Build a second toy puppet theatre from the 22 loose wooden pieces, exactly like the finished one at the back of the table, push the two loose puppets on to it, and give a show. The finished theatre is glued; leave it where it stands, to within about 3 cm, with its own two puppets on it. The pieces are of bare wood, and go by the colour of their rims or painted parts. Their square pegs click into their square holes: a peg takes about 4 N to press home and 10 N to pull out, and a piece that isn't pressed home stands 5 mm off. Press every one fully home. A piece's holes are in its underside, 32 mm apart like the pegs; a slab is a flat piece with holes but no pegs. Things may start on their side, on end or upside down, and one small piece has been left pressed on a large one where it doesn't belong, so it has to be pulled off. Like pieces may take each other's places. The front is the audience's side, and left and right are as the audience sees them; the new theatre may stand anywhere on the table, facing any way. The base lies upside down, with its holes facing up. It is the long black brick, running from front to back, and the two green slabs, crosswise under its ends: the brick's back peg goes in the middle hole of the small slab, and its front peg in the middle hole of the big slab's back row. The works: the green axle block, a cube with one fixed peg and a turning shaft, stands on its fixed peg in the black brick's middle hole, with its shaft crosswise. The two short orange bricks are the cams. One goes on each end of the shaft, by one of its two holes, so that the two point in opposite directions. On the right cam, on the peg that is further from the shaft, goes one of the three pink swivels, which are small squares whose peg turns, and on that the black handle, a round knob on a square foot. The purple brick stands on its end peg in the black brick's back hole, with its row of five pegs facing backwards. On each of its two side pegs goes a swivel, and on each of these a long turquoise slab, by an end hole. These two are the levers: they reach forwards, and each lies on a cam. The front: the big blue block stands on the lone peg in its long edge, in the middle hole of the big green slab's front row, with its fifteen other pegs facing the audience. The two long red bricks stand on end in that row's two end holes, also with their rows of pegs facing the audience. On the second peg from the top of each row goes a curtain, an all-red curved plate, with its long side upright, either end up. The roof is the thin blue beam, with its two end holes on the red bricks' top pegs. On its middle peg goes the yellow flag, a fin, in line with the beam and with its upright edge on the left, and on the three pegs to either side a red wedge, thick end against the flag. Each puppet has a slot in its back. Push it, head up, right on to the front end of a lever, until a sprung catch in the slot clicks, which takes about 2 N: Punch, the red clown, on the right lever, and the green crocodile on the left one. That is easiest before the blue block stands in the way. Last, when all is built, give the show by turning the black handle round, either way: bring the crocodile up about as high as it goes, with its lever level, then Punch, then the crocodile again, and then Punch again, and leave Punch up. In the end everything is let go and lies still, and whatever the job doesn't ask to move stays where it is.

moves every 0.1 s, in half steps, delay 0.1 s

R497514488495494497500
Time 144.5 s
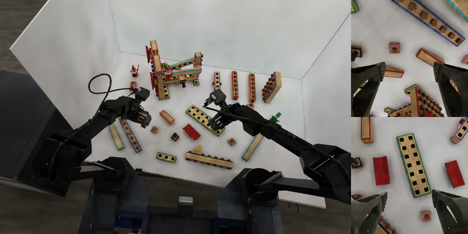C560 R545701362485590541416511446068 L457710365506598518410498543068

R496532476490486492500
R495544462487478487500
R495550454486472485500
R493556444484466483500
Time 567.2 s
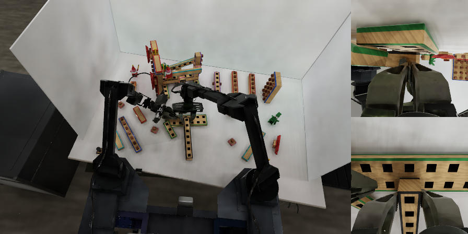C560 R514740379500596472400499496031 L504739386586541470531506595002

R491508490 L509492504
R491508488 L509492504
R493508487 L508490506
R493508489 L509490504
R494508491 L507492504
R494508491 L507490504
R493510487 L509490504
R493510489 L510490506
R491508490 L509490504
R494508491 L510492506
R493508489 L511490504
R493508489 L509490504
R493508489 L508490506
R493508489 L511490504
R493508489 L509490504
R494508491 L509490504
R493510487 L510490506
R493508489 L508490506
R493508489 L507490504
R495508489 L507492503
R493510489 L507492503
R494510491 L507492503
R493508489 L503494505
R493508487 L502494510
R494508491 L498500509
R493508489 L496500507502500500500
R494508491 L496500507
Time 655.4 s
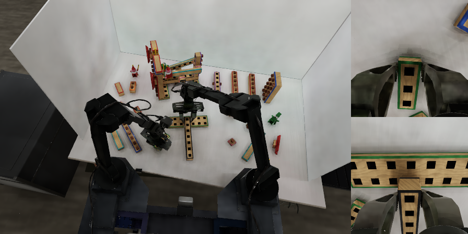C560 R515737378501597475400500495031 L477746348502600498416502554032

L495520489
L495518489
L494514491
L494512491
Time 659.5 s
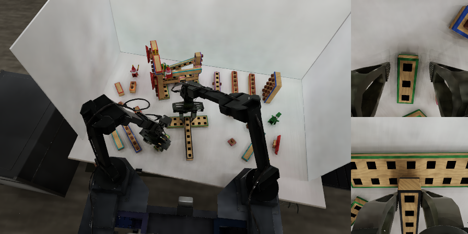C560 R515737378501597475400500495031 L476743348501600498415502553055

L494484520502492500500
L492482529503490497500
L490482529501488498500
L492482529501490498500
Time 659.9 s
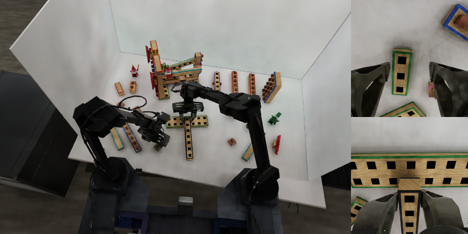C560 R515737378501597475400500495031 L474740351502600500413502549055

L492480529501490498500
L494484528502492500500
L491484525502492500500
L487482526502490500500
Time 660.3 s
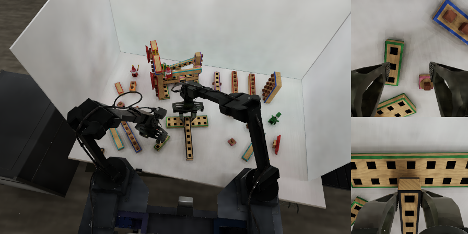C560 R515737378501597475400500495031 L472736354503600501411502545055

L487480526501490498500
L486480528501490498500
L486482526502490500500
L487480526502488500500
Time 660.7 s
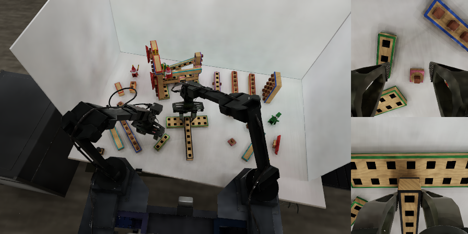C560 R515737378501597475400500495031 L469732357503600502408502540055

L486480526502490500500
L487484524501490498500
R498494500 L487482522501490498500
R500490500 L485482522502490500500
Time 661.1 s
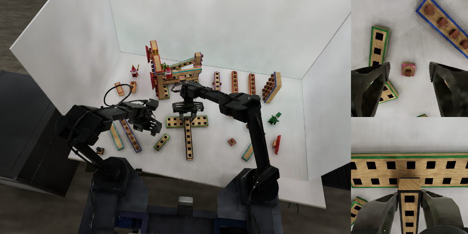C560 R515737378501597475400500495031 L466729360503600503406502534055

R498486500 L485480522502490500500
R499482502 L483480523502490500500
R499478502 L483480524504490499500
R497476503 L481480525504490499500
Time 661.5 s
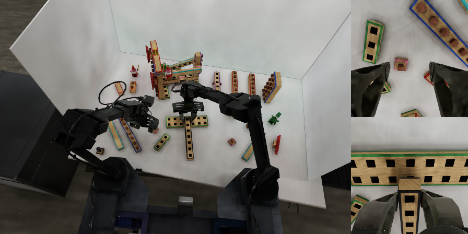C560 R515736378502597474400500495031 L462725362503600504404502529055

R497476505 L483478523502490500500
R497480503 L484484520502492500500
R492482502502498500490 L484482518501492498500
R490486500502494500490 L482482519502492500500
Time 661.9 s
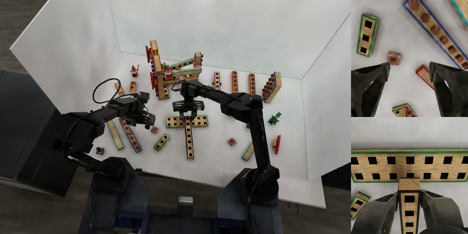C560 R515733377502597474400500495031 L459721364504600506403502524055

R485486499502490500490 L478480520502490500500
R480486494502488500490 L477480518502490500500
R480484492500488500490 L480478519502490500500
R480486494500488500490 L479480517502490500500
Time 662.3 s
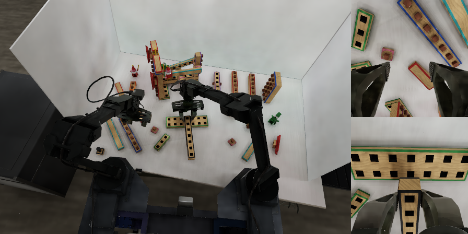C560 R514732377504596474400502491031 L454718366504600507402502518055

R478486495500488498490 L477480518502490500500
R482490494500490498490 L482482519502492500500
R480494492501488498490 L481480517502492500500
R481502490500488498490 L481478515502492500500
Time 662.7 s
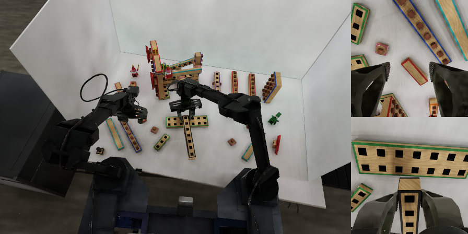C560 R512730376506596474401502486031 L451714367503600509401502513055

R479502489500486498490 L478478513502492500500
R477502489499486496490 L476478514502492500500
R479508489497484497490 L476478514502490500500
R478510487497484497490 L476478514502490500500
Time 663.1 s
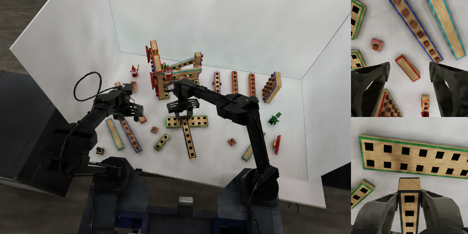C560 R510729375509596474402504480031 L446710367503599510400502508055

R478508485497486497490 L476478514502490500500
R483508488499488496490 L481480515502492500500
R481504488499488496490 L480482513502494500500
R479506489497486497490 L478480509502492500500
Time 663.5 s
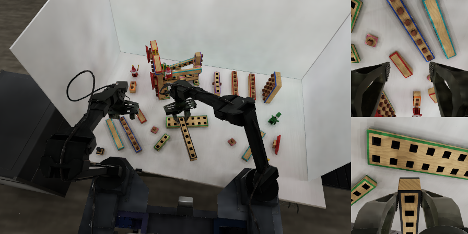C560 R507729373512596474404505473031 L442706367502599511400502502055

R480508486497486497490 L476478510502490500500
R480506484497486497490 L477478507502490500500
R478506485499486496490 L477478507502490500500
R478506485499486496490 L476476510502492500500
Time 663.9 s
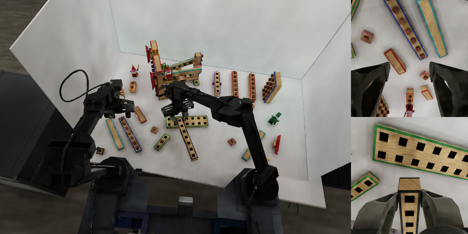C560 R505729372515595474406506467031 L438703367502599512400502497055

R478504487499486496490 L475478508502490500500
R481504488497488497490 L480482511502492500500
R485506487497488497490 L479480507502492500500
R483504488499486496490 L479478505502492500500
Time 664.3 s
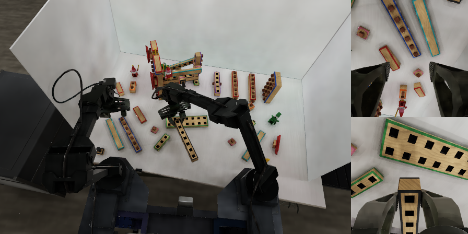C560 R503728370519595475408508461031 L434699366501599514400502491055

R480506484499486496490 L476476504502490500500
R476504483499484496490 L476478504502490500500
R480506484499486494490 L476476504502490500500
R480508484497484495490 L474476504502490500500
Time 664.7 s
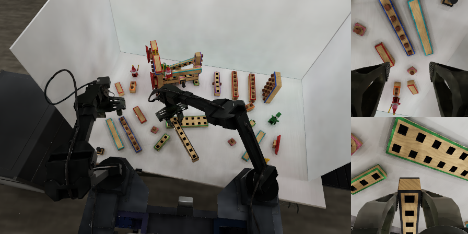C560 R500728368522594476411509455031 L430695364500599515401502486055

R480504484497486497490 L476478502502490500500
R485506487499488496490 L481482506502492500500
R481506482499486496490 L482482504500492500500
R474504477499482494490 L480480503502492500500
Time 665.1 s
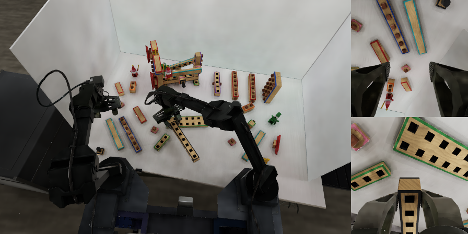C560 R498728366525594477415511449031 L427692363499599516402502480055

R473506471496478493490 L477478499502492500500
R469502472498476492490 L477478497500492500500
R477502479499482494490 L482482502500492500500
R476504477499482494490 L489490507
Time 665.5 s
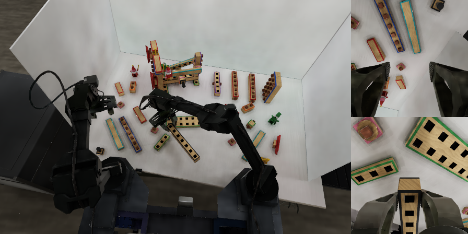C560 R495728363531593479421513440031 L423688360498599517403502476055

R478504476498482492490 L497496513
R475504471498480492490 L495496514
R472504469498478492490 L497496513
R476504475499482494490 L495498514
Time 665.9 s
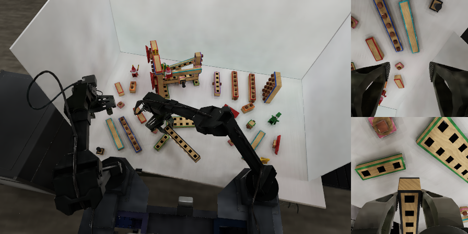C560 R491727360536591482428515433031 L423688360498598517403502475055

R480502476499484494490 L497498513
R481502480499484494490 L497496513
R481504480499484494490 L495500514
R480504476499486494490 L497498513
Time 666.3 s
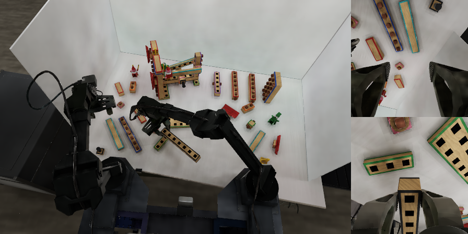C560 R489727356540590484434516426031 L423688360498598517403502475055

R482504477499486494490 L497500515
R483504479499486494490 L497498513
R486504483499488496490 L497500513
R489504488500492498490 L497500513
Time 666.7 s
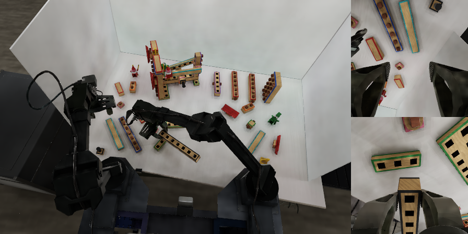C560 R486727354543589486440517422031 L423688360498598517403502475055

R491508490500494498490 L497500513
R491514490500494498490 L497500513
R494516491 L497500513
R494516491 L497498515
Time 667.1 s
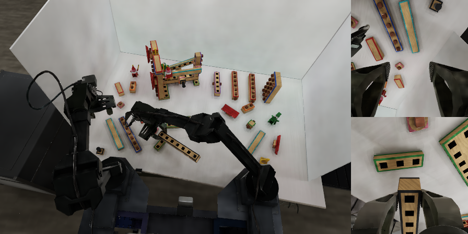C560 R486727353544589487442517421031 L423688360498598517403502475055

R492518492 L497500513
R494518491501496498490 L497500513
R492518494 L497500513
R493516489 L497498513
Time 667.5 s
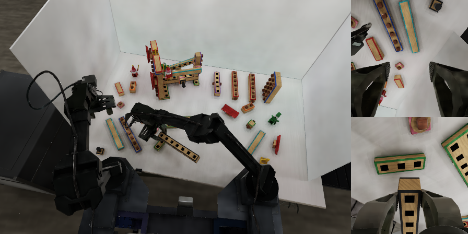C560 R485729353544589488442518420031 L423688360498598517403502475055

R493516489499494496490 L497500515
R494518491 L497500513
R494518491 L497500513
R494514491 L497500513
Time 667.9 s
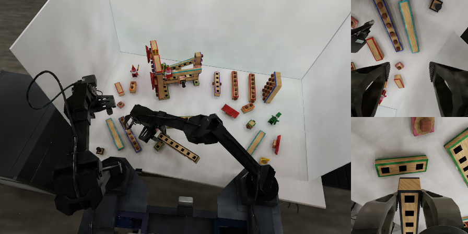C560 R485731352545588488443518420031 L423688360498598517403502475055

R494512493 L497500513
R494508493 L495498514
R494508493 L497500513
R494506493 L497500513
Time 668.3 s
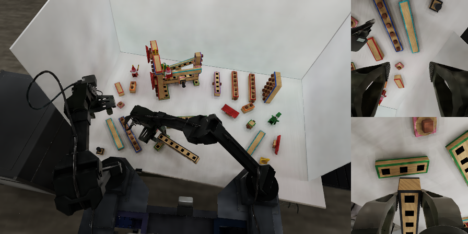C560 R485732352545588488443518420031 L423687360498598517403502475055

R496506493 L497498513
R494506491 L497500513
R494506493 L497500513
R494506493 L495500514
R494504493 L497500513
R495506495 L497500513
R494506493 L497500513
R494506493 L497500513
R496506493 L497500513
R496504493 L497500513
R495504495 L497500513
R494504491 L497500513
R496506491 L497498513
R496506493 L497500513
R495504495 L497500513
R496504493 L497500513
R494506493 L497498513
R494506493 L497500513
R496506493 L497500513
R497504495 L497500513
R496504493 L497500513
R494508493500498500490 L497500513
R492516494499498502490 L497500513
R495516497 L497500513
R497518497497500503490 L497498513
R499520496 L497500513
R501520496 L497500513
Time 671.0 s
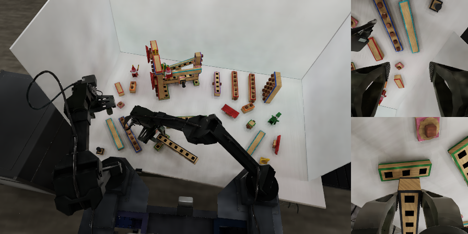C560 R483733352543590488443516420031 L423687360498598517403502475055

R503518497 L497500513
R507520496 L497500513
R507518496 L497500513
R507520496 L495498514
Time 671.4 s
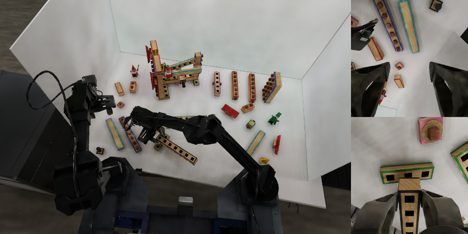C560 R483735352542590488443516419031 L423687360498598517403502475055

R507518496 L497498513
R507518496 L497500513
R508518498 L497500513
R505516497 L497500513
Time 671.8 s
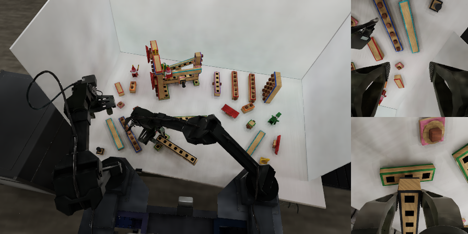C560 R483736352542590488443516419031 L423687360498598517403502475055

R503518497 L497500513
R507520496 L497500513
R505516497 L497500513
R505516497 L497500515
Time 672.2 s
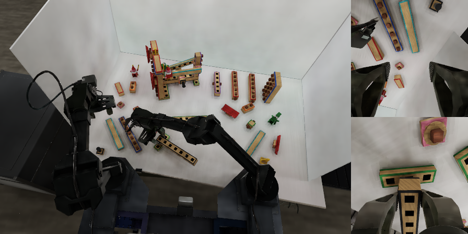C560 R483737352542590488443516419031 L423687360498598517403502475055

R500500500500500500490 L497500513
R500500500 L495500514
L497498513
L497498515
R501510498500500498490 L497500513
R500514500499502496490 L497500513
R496514493 L497498513
R491514490497500497490 L497498513
R489512488 L497500513
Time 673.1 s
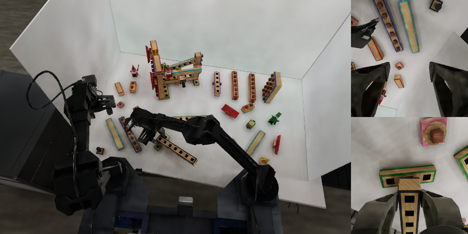C560 R483737352543589487443516420031 L423687360498598517403502475055

R487510487498498500490 L497500513
R485510489 L497498515
R484512485 L497500513
R481506482 L497500513
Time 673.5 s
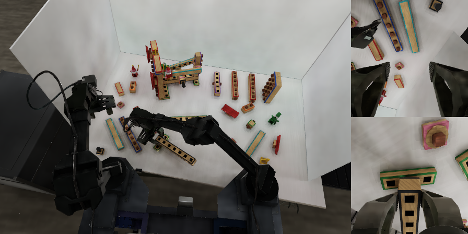C560 R482738352543589486442515420031 L423687360498598517403502475055

R482506484500496500490 L497500513
R486504485500496502490 L496500511
R491502488499498504490 L496502511
R494500493 L499500513
